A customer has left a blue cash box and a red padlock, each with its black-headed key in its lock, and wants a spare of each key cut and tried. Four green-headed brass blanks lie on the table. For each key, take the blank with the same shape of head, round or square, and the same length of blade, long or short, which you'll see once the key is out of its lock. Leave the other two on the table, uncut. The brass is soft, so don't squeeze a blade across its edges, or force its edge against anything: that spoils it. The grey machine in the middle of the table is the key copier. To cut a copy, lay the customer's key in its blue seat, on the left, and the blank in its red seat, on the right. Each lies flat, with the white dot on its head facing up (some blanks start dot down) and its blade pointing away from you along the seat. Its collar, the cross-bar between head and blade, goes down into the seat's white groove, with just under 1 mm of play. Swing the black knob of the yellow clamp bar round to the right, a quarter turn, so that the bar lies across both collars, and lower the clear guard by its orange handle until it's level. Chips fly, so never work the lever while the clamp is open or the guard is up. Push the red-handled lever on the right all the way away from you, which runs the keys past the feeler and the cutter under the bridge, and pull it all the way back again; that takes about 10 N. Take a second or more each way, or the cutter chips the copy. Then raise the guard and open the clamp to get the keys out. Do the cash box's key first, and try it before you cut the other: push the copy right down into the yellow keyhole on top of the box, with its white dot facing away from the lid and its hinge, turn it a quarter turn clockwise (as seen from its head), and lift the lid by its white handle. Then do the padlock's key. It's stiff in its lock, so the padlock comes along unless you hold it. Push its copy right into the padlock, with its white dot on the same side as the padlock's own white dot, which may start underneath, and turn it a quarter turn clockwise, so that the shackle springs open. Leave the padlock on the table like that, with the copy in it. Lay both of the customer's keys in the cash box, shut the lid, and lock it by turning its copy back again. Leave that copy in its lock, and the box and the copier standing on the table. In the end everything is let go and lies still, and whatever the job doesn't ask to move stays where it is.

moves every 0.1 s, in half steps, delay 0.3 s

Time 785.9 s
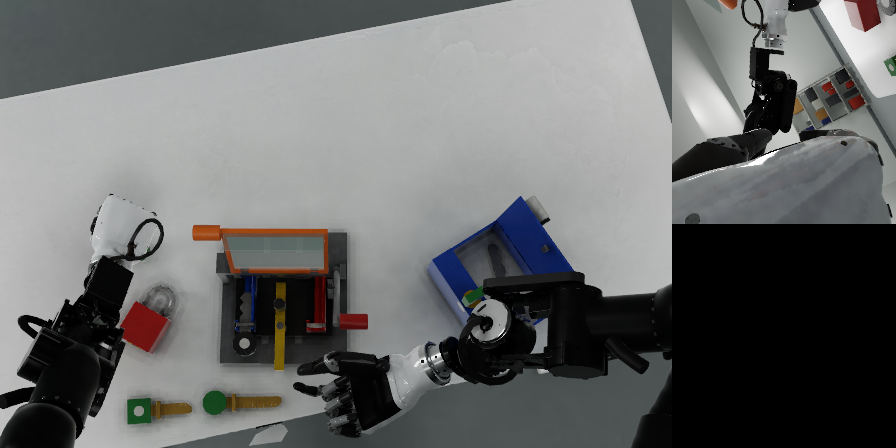C575 R491770273402496519486585450023e599712283 L425811325492600499532503595040e426719247

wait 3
L500500500500500500517
L500500500500500500517
L500500500500500500509
hold
hold
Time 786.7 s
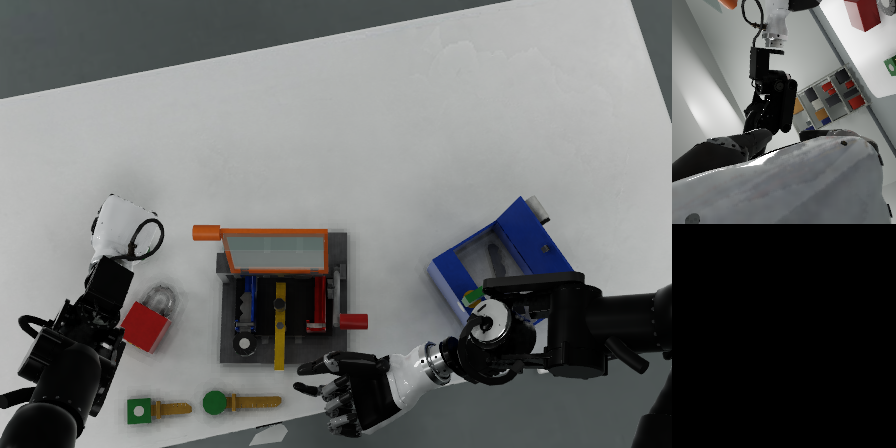C575 R491770273402496519486585450023e599712283 L426811325493600499532503595050e426719247

hold
L500510500
L498520500
L500526498500502498500
L502526498
L501522496
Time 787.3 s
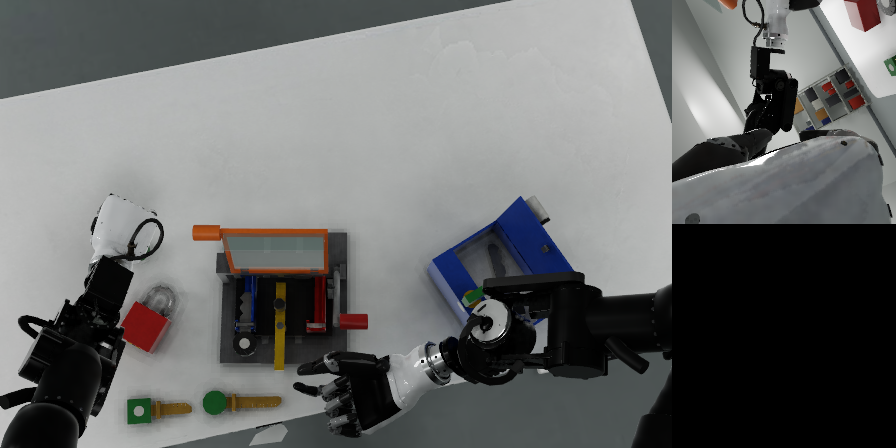C575 R491770273402496519486585450023e599712283 L425812326493600499532503595053e427720247

L502518496
L502510498
L502504500
hold
